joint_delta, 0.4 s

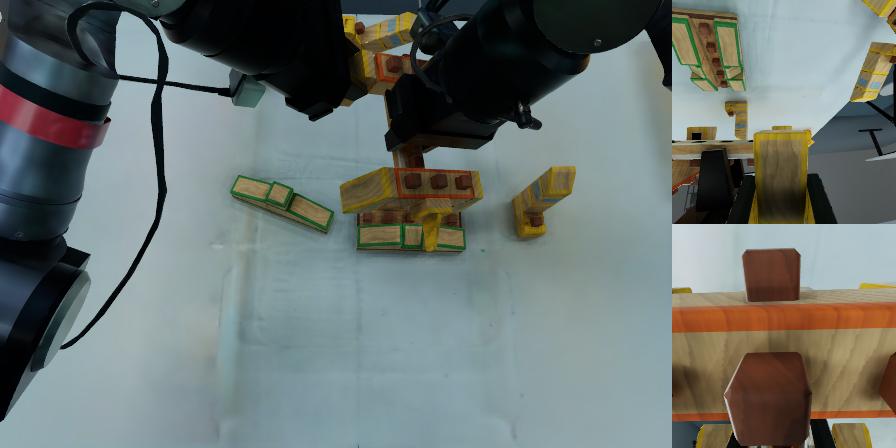R joints -64 -46 35 -95 -75 84 -48, 381 -84 202, -4 38 -92, 14 -91 -38, 31. L joints -59 21 -11 -91 56 86 -44, 435 -14 246, 16 -65 -74, 99 13 10, 31. Camera 154 0 623, 29 0 -96, 2 -100 1

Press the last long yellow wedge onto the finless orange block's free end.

R501501499499501501500469 L502479483512488483505469
